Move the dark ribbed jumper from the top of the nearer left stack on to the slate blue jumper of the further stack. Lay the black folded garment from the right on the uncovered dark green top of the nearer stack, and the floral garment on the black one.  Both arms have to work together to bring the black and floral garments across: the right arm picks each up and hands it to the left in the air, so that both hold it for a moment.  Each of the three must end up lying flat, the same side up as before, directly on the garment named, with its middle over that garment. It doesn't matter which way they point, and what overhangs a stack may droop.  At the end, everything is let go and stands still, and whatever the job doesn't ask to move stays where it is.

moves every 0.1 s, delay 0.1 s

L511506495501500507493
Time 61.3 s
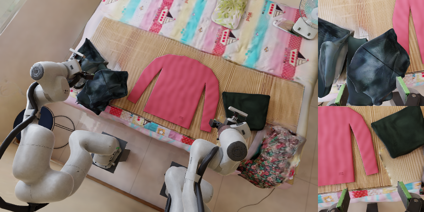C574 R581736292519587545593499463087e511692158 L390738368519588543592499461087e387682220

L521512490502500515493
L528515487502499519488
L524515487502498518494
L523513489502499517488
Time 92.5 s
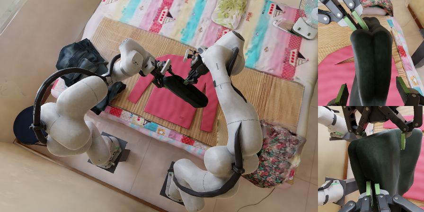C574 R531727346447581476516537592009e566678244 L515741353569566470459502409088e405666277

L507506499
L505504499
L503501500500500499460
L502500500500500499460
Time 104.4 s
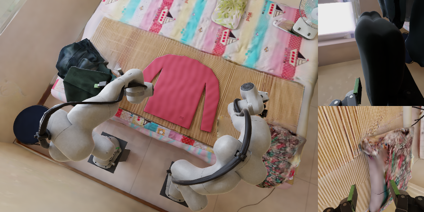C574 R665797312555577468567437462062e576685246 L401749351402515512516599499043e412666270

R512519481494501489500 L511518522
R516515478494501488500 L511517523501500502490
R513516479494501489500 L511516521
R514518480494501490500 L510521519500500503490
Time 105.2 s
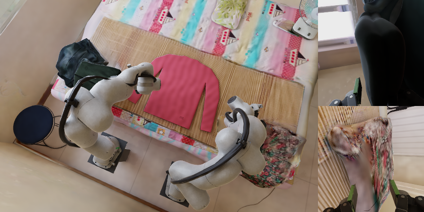C574 R676812295573550454543413474062e582694254 L410766368401511512511599500043e426673296

R500495500 L506526511
R498500498 L504523508
R499502498 L503518506500500501490
R500500500 L502519504
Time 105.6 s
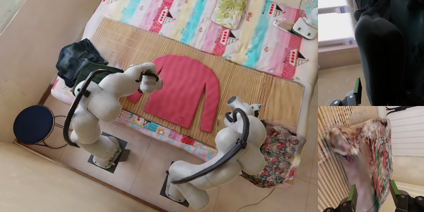C574 R676812295574550454542413473062e582694254 L412776372401509511509600500043e431680306

L501515502
L500510501500500501490
L500508501
L500510500
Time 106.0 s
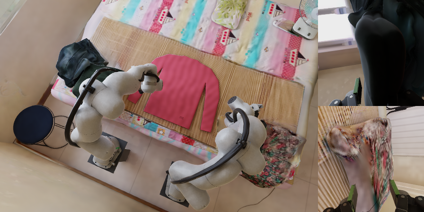C574 R676812295573550454543414473062e582694254 L413782374401508512508600500043e434683310

L501510500
L500508501500500501490
L500508501
L499509501
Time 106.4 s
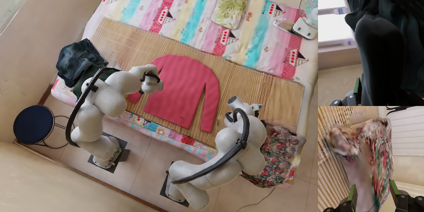C574 R676812295573551454543414473062e582694254 L413785374401508512508600500043e435685312

L499508501
L498505501
L498503500
L498502500
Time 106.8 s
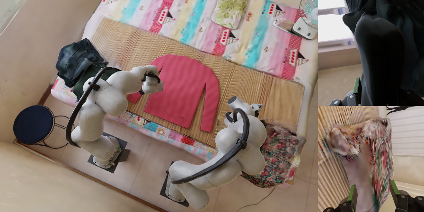C574 R676812295573551454543414473062e582694254 L414787374401507512507600500043e436687313

L499501500
L499501500
L498501500
L499501500
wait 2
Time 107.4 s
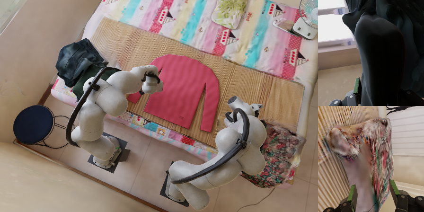C574 R676812295573551454543414473062e582694254 L413787374401507512507600500043e436687313

hold
L499501500499500501520
L499501500498500501520
L500501500499500497525
L502500500499500493518
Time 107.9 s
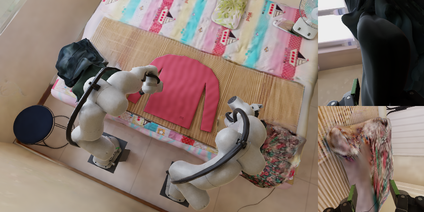C574 R676812295573551454543414473062e582694254 L413788374401507512507600499054e436686312

L505499498498500487513
L508501496497500484505
L513502496497500483514
L514501496498500484510
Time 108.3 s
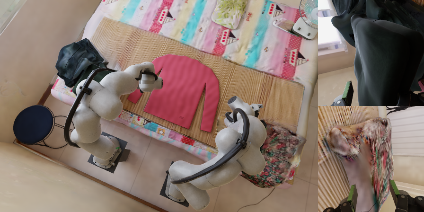C574 R676812295573551454543414473062e582694254 L415788375403523512523597497072e431681308

R509510493 L519502495498500484513
R518520486499500499500 L521502494497500485505
R519520488 L516501495498500490500
R516516494 L521499495498499493500
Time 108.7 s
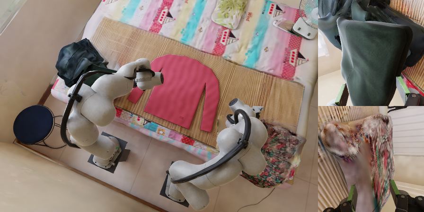C574 R679815291573550453542413474062e584696254 L422788374411545511545589495088e426675300

R513509497 L529497494498500493500
R514513493500498500500 L534493495499500493500
R511512495 L520495495499500496500
R508506498 L511494496
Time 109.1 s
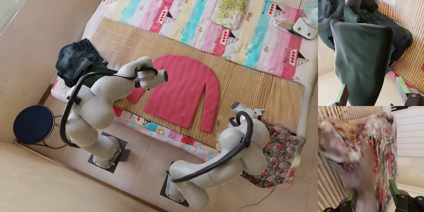C574 R684820288573550454543413474062e587700254 L433787373417554511554584494088e426674297

R507502499 L511491498
R507504498 L514488497
R506505498 L512491496
R505504499 L508494496
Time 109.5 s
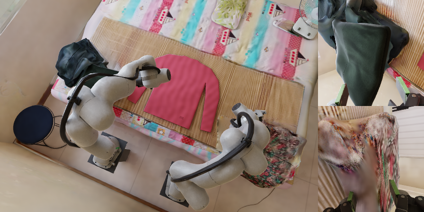C574 R687822287574550454543413474062e588701254 L437783372417555510554584493088e427674296

R505503499 L506495497
R505504499 L507495497
R505504499 L507495497
R505504499 L507495497
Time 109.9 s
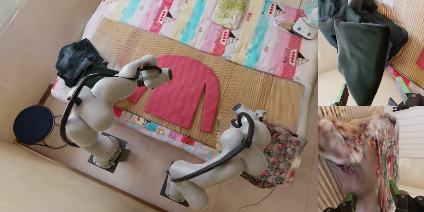C574 R688823286574550454543413474062e589702254 L439780372417555510554584493088e427674296

R504503499 L506496497
R503503499500500499460 L504498497
R502502500500500499460 L503499497
R502502500500500499460 L502500498
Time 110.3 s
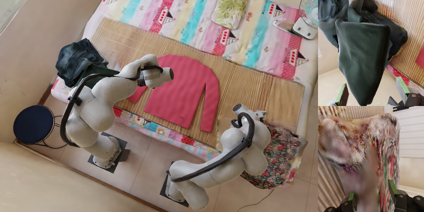C574 R688823286574550454542413474054e589702254 L441779372417555510554584493088e427674296

R503501500500500500460 L502500498
R502501500500500500461 L502500498
R502501501500500500471 L502500498
R500501501500500500481 L501500498
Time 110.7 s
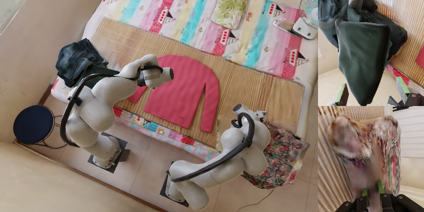C574 R689824285574549454542413474015e590703254 L441779371417555510554584493088e427674296

R500500501500500500491
hold
hold
hold
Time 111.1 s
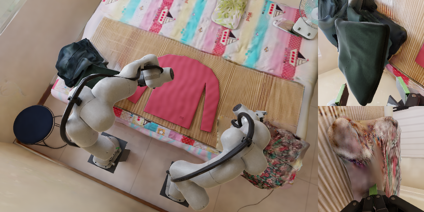C574 R689824286574549454542413474000e590703255 L441779371417555510554584493088e427674296

hold
hold
hold
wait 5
R502500499500501500540
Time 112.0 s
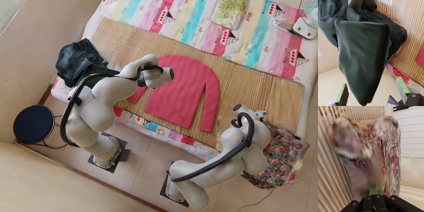C574 R689824286574549454542413474000e590703255 L441779371417555510554584493088e427674296

R503500499500503500540
R504500499500504500540
R504501499500504500540
R504502499500504500540
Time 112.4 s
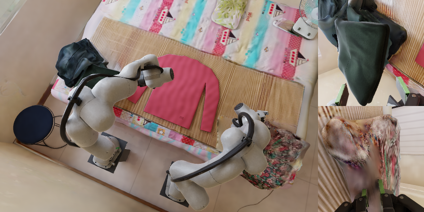C574 R690823285572550452541413472027e590704255 L441779371417555510554584493088e427674296

R504502499500504500534
R502503500500502500524
R500504500500500500515
R500503499500500500506
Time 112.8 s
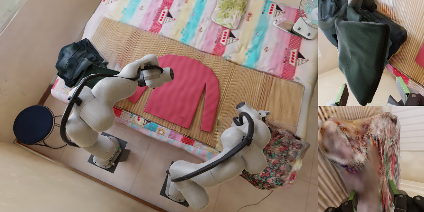C574 R691824285570550449540413470059e591705256 L441779371417555510554584493088e427674296

R501502500
R501503500
R501504500
R501504500
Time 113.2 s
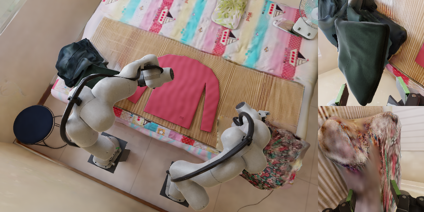C574 R691825285570550449540413470065e591706256 L441779371417555510554584493088e427674296

R501503501
R501503501
R501504500
R501504500
